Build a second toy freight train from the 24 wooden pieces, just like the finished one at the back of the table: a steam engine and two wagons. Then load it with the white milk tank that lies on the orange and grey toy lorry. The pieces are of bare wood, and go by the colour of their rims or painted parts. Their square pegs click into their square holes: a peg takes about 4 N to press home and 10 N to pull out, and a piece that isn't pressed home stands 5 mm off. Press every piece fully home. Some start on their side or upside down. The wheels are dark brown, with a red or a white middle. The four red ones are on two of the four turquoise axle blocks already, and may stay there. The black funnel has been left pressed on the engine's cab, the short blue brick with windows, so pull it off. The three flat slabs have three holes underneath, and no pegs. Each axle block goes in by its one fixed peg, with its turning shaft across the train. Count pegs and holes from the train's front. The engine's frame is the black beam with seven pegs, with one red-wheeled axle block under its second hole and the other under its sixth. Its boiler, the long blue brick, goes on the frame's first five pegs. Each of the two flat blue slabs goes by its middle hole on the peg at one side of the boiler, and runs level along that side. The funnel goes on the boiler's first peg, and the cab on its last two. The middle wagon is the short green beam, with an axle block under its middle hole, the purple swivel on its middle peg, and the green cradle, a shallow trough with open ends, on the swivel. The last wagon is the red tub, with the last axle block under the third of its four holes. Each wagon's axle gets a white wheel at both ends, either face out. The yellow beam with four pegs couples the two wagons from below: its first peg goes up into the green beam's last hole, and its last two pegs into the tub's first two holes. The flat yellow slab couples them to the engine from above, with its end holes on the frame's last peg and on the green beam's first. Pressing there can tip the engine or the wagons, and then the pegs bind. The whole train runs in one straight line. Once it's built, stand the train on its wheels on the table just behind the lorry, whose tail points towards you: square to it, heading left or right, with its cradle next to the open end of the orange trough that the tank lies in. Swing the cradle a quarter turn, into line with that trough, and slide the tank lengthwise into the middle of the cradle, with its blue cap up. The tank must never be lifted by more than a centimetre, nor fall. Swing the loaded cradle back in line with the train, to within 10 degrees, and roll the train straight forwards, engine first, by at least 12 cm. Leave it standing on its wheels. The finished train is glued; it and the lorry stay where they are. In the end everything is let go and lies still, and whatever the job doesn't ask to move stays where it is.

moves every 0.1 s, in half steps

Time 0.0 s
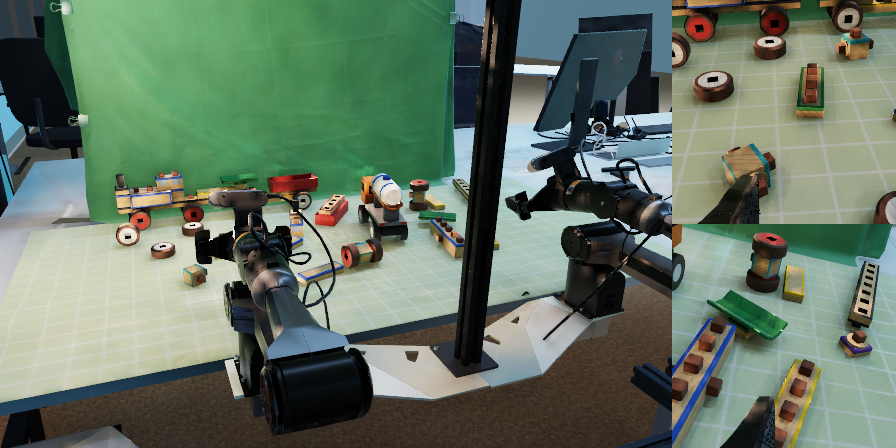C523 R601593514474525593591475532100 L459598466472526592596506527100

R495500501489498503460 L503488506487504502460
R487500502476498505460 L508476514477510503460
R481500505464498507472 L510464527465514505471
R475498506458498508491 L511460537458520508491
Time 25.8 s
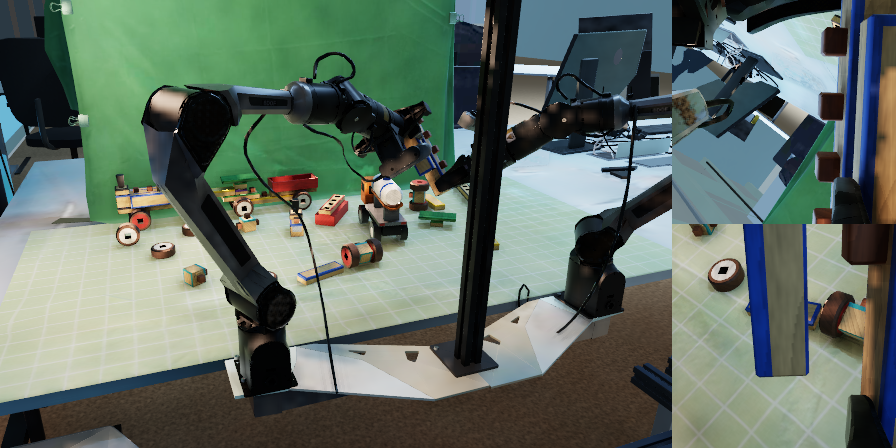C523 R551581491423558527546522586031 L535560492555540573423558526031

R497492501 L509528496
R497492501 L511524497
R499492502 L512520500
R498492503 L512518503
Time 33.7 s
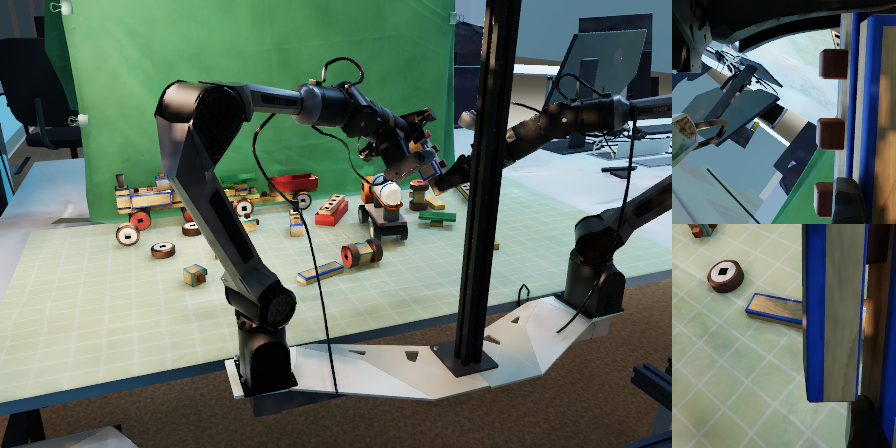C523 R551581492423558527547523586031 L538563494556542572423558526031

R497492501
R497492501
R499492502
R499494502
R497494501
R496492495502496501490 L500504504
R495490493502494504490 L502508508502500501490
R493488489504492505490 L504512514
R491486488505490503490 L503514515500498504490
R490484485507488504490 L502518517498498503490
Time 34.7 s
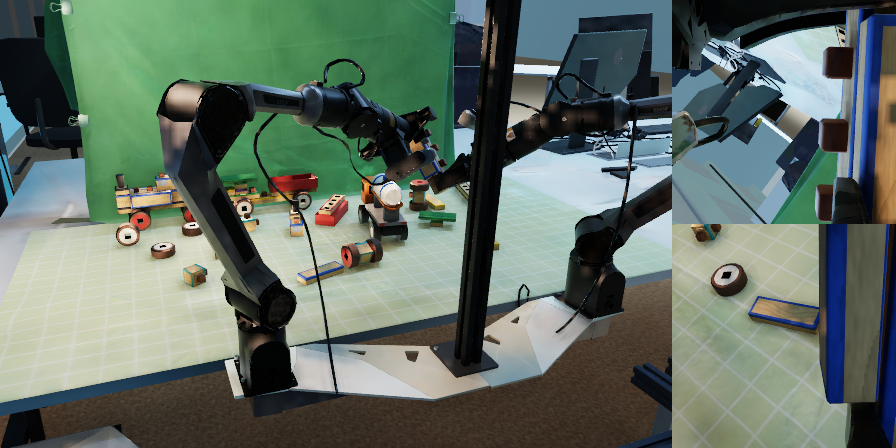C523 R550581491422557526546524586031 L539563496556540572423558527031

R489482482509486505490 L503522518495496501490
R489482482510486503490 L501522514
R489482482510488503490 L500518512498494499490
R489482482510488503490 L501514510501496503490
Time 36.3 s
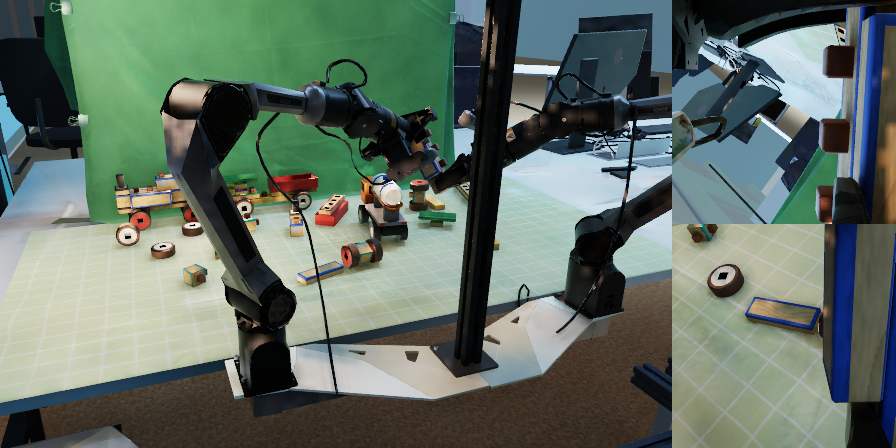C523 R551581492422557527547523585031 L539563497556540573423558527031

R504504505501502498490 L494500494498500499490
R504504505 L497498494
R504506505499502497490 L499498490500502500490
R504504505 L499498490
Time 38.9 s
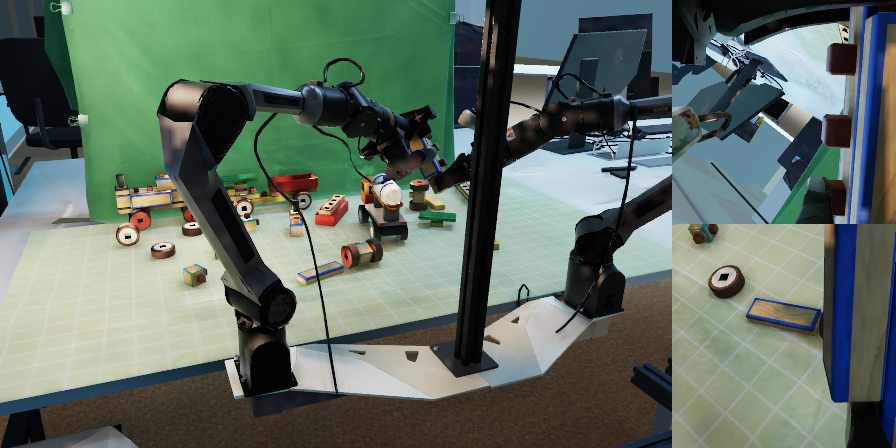C523 R551581492422557527547524585031 L539562496556539573424559527051

R504506505 L499510506
R503506502 L499510506
R503506502 L499510506
R503506502 L499512506
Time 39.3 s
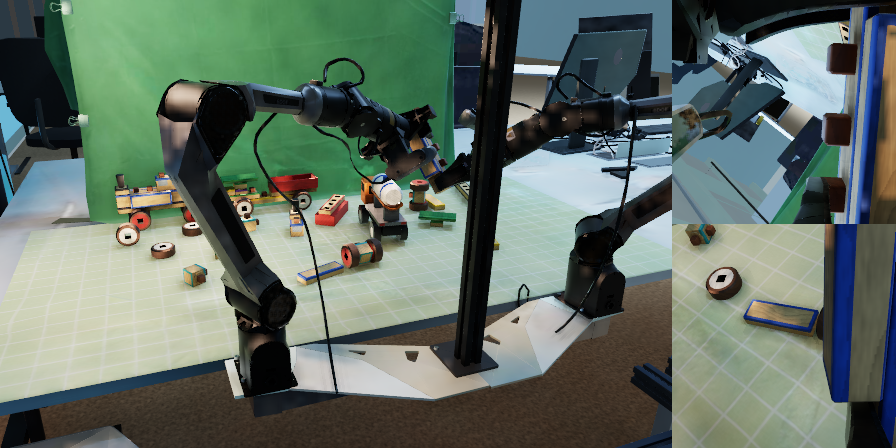C523 R551581492422557528548524585031 L539562496556539573424559527051

R502506501 L491504492
R503506499 L483498481
R503506499 L479498476
R503506499 L482504483497500505500
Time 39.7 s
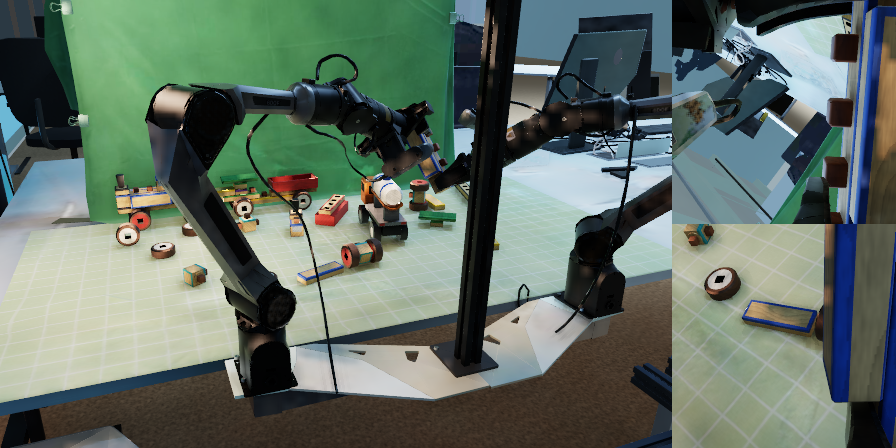C523 R551581493423557528548524584031 L537559492557538573424559528051

R503506502 L485508486496500507500
R502506501 L487510490496500507500
R503506499 L487510490497498505500
R503506499 L487510490497498505500
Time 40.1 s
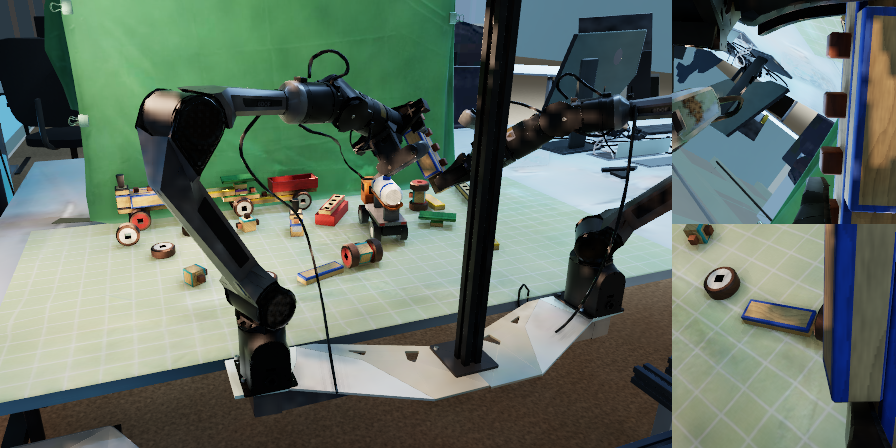C523 R551581493423557528548523585031 L535558490557539572424559529051

R503506499 L487508490497498505500
R503506499 L486508492497498505500
R503506499 L490508494497498505500
R503506499 L492512498497498505500
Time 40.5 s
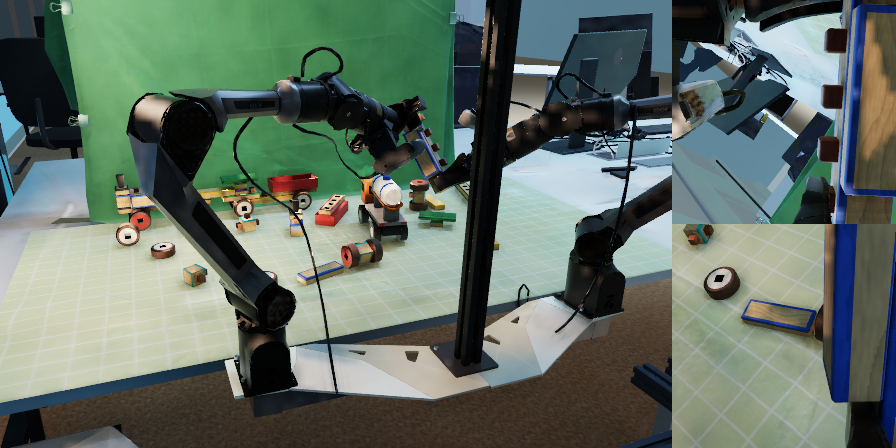C523 R551581493423557528548523585031 L533557488557538573424559529051

R503506499 L497514501497498505500
R503506499 L498516503497498505500
R503506499 L498516503497498505500
R503506499 L497514505497498505500
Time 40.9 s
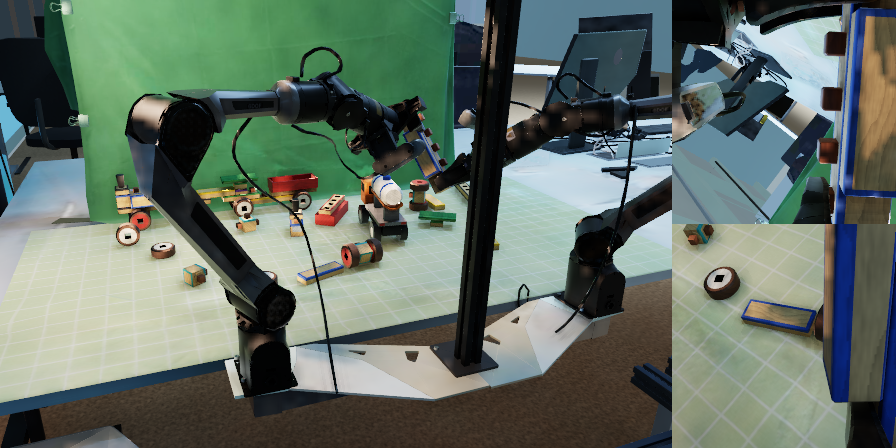C523 R551581493423557528548523585031 L533557487557539572424559528051

R503506499 L497514505497498505500
R503506499 L499514506497498505500
R503506499 L499512506
R503506499 L499512506
R503506499 L499512506
R503506499 L499512506
R503506499 L499512506
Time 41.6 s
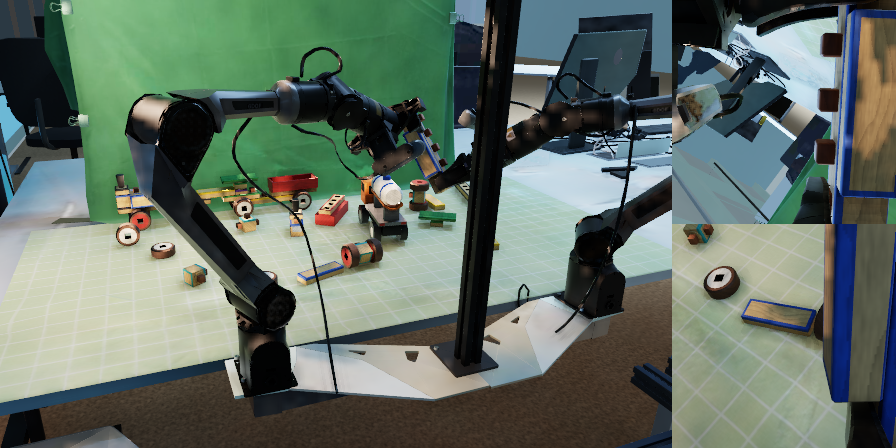C523 R551581493423557528548523585031 L533557487557539572424558528051

R503506499 L499510506
R502506501 L499510506
R502506501 L499510506
R500504500 L499510506
L499510506
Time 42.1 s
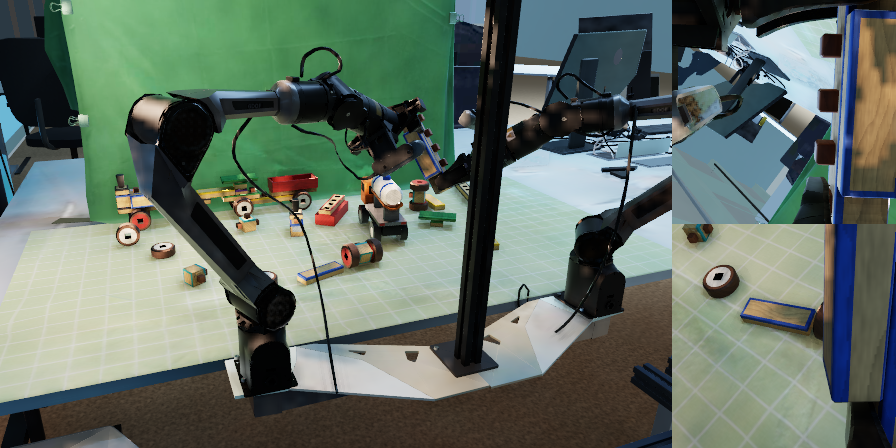C523 R551581493423557528548523585031 L533557487557540572424558528051

L499510506
L499510506
L499510506
R500500496500498500490 L478500526499488502500
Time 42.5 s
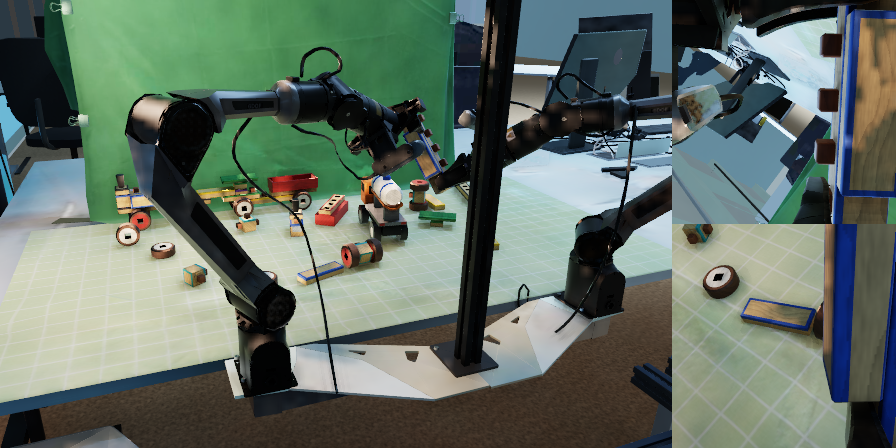C523 R551581493423557528548523585031 L533557487557540572424558528051

R498496492 L455490546502478501500
R496496491502496501490 L445484554502474501500
R497496494 L439476557503472499500
R498496499 L435472557503470499500
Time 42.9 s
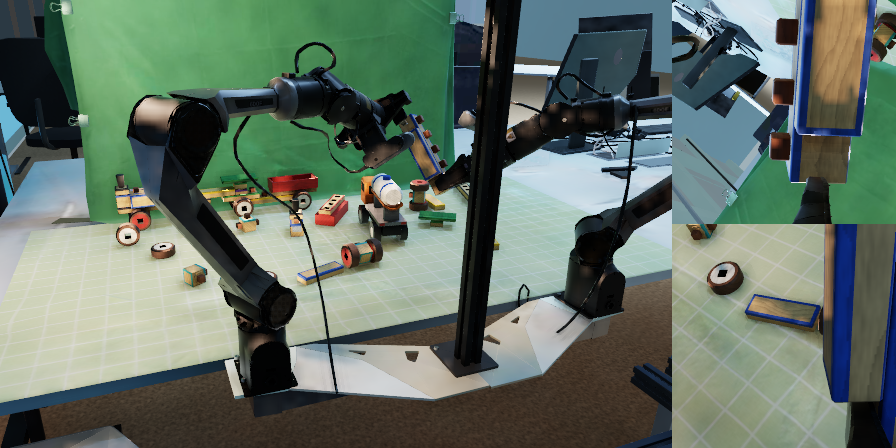C523 R551581492423558527547523585031 L526555493549539578422559520051

L429472558501468498500
L447482543500476500500
R496472500495502504490 L444498544493472496506
R492446502491506508490 L439510550486466492506
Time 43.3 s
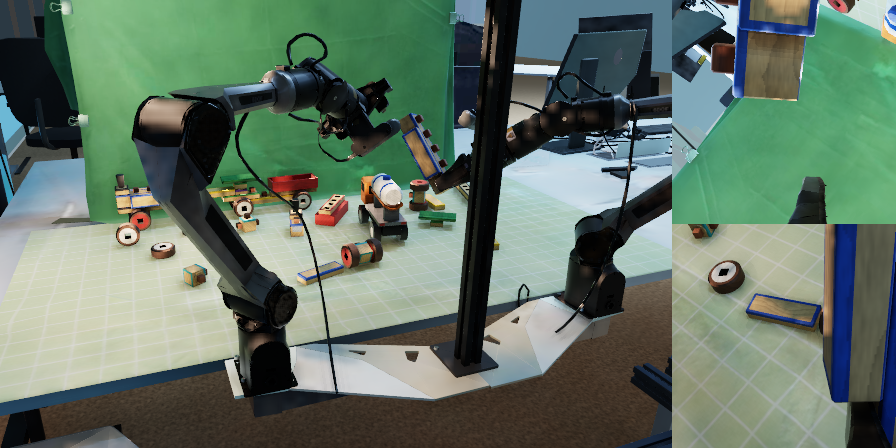C523 R551580492423557527547523585031 L515551501536537585421561507055

R494450503492506507490 L453512542486472492500
R500476504481512505490 L461528535479474488500
R504504505468518502490 L469542533474474485500
R510520503460524502490 L473558531465470480500
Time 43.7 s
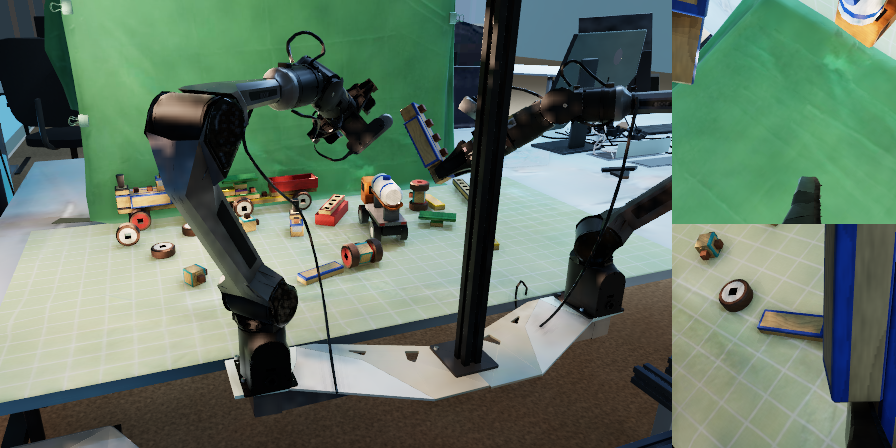C523 R551576492423558526552534579031 L509555505527544586425566489057

R508526502456526500490 L477566528464468479500
R508532502456528500490 L480568523463468476500
R509536501454528499490 L482568519463466476500
R510536499454528499490 L481568517463466476500
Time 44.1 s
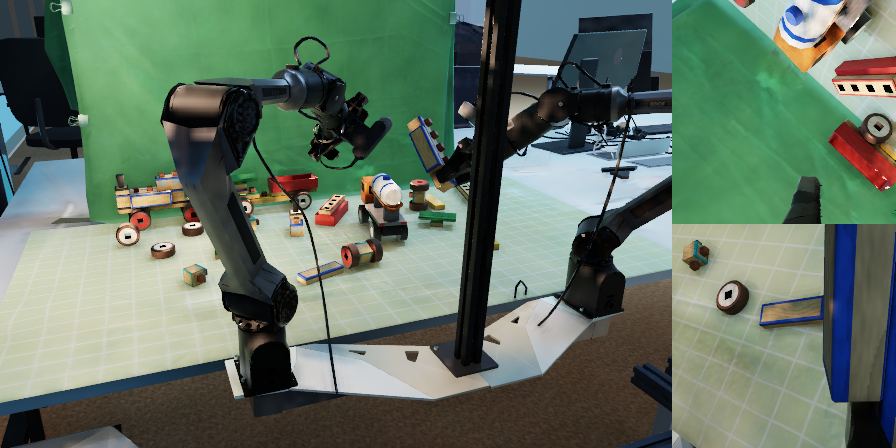C523 R552580492426563523562551560031 L506566508519558579437570465057

R510538499454528499490 L482568515465464477500
R509538496454528499490 L481568512465464477500
R507536495454528499490 L481568510466462478500
R507534495456528500490 L480566507465462480500
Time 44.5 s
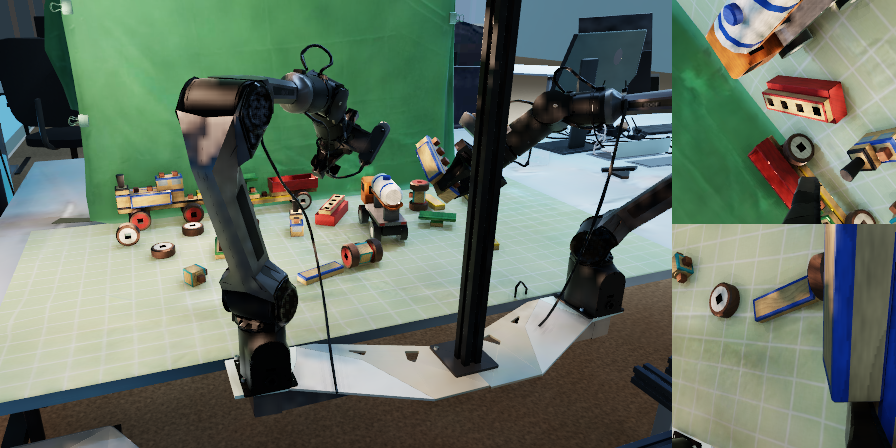C523 R553585492429568519569563536031 L503576509513569571454568442057

R507532495456528500490 L481566505465462480500
R508532493456528500490 L480566502465460480500
R507530492456528500490 L482566499467460481500
R507528492455528502490 L481564496466460483500
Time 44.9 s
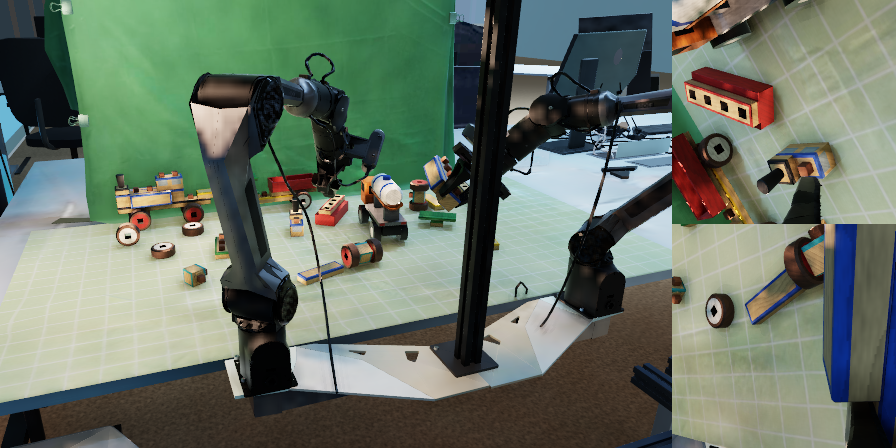C523 R554588492431570515572569510031 L501586508508580560474560424057

R505526491455528502490 L481562496468458484500
R505524491455528502490 L481562493468458484500
R503524490455528502490 L482560492468458484500
R503522490454528503490 L482560487467456485500
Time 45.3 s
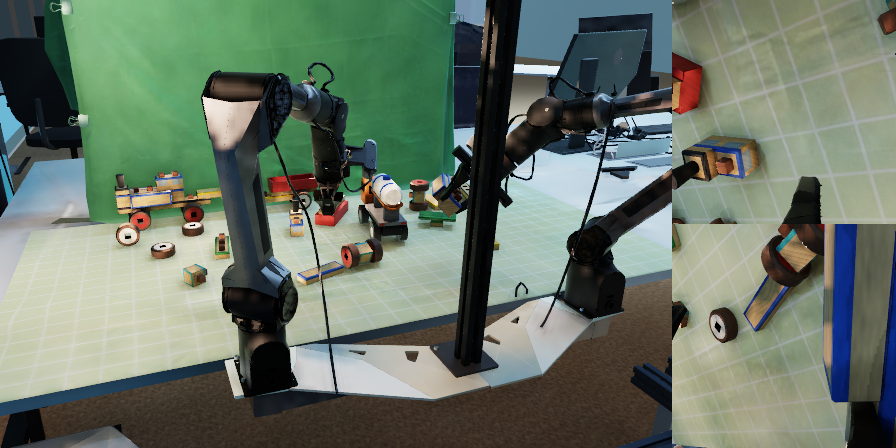C523 R555591491431572510570570483031 L498595506504588547496547412057

R502520489454528503490 L483558485469456486500
R502518489454528503490 L483558485468456488500
R500516488454530503490 L484556484469456489500
R501516491454530503490 L485554482468456491500
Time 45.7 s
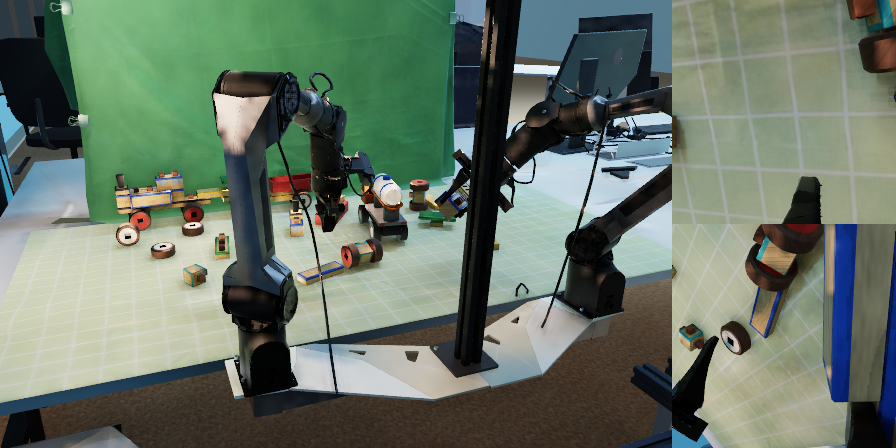C523 R555593491430571505563565457031 L496603503501594533520532407057

R499514490455528506490 L486552480468454491500
R499512490455528506490 L485550478468454491500
R499510490454528508490 L485550478467454493500
R498508492454528508490 L486548476469454494500
